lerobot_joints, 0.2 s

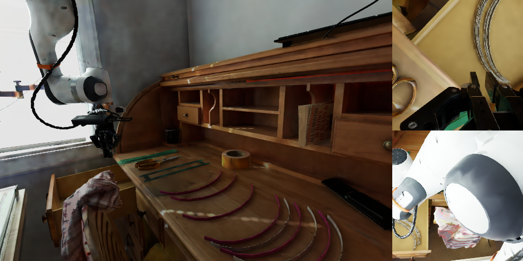R joints 21 17 14 -143 -13 159 4, 373 279 67, -1 0 -100, -68 74 0, 17. Camera 195 -562 316, 60 77 -20, 79 -62 -4
{"j1.pos": 20.8, "j2.pos": 17.0, "j3.pos": 13.6, "j4.pos": -142.8, "j5.pos": -12.9, "j6.pos": 159.1, "j7.pos": 3.7, "grip.pos": 19}

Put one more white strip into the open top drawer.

{"j1.pos": 20.0, "j2.pos": 17.4, "j3.pos": 13.2, "j4.pos": -142.2, "j5.pos": -12.6, "j6.pos": 159.4, "j7.pos": 3.2, "grip.pos": 19}
